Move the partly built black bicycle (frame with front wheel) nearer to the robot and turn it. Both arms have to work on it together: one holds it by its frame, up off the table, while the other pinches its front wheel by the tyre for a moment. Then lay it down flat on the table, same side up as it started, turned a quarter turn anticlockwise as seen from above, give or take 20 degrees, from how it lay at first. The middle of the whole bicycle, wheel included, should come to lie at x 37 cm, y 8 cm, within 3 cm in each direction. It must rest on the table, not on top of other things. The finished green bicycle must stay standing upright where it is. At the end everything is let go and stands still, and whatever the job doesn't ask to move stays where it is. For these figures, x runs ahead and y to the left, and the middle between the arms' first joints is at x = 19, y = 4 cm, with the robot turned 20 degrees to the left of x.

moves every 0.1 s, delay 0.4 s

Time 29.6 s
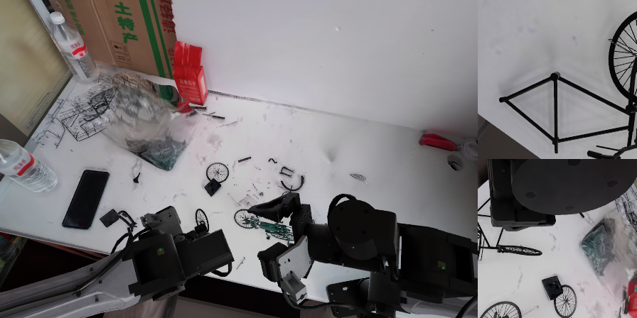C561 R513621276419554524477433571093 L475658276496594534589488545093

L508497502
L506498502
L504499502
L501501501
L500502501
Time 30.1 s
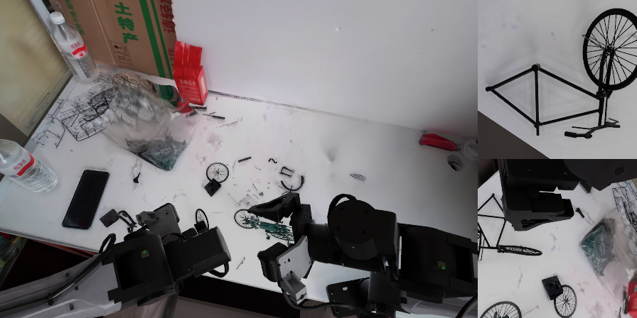C561 R513621276419554524477433571093 L477653276504593536588480544093

L499503500
L499503500
L499503500
L499503500
L499503500
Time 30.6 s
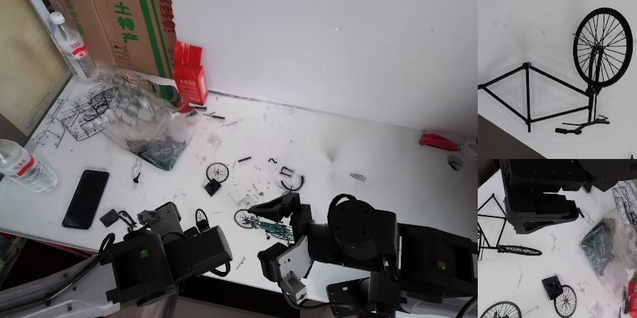C561 R513621276419554524477433571093 L479651277505593536587478544093

L500503501
L500503501
L500503500
L500503500
L499503500
L499503500
L499502500
L499501500
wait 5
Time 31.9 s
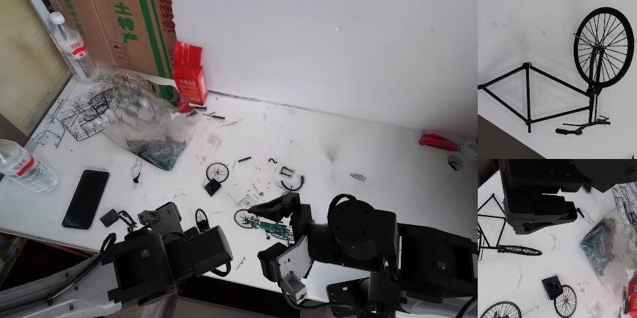C561 R513621276419554524477433571093 L479652277505593536587478544093

hold
hold
hold
hold
hold
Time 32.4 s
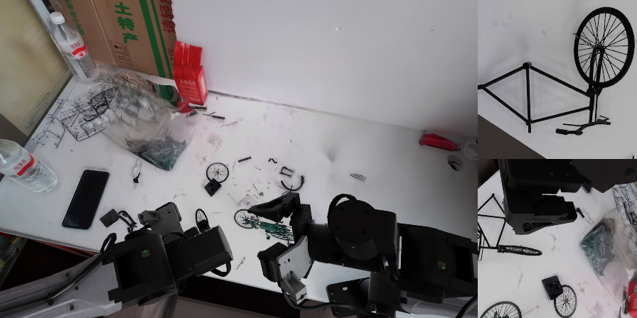C561 R513621276419554524477433571093 L479652277505593536587478544093

done
